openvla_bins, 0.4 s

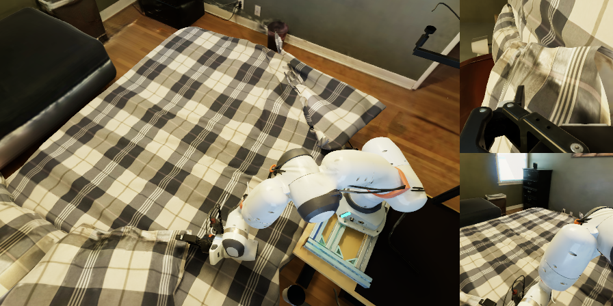R -219 380 1072, -95 -4 29, 23 52 82, 88. Camera 1203, 0 -51 -86

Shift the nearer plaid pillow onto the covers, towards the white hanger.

128 128 128 128 127 127 255
